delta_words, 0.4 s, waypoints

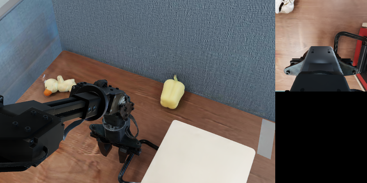R -41 597 369, -1 100 1, 91 1 -42, 30. Camera 633, 0 75 66, 100 0 0

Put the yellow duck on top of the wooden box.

R left 54 up 29 away 75 tipaway 2 cw 20 open 26
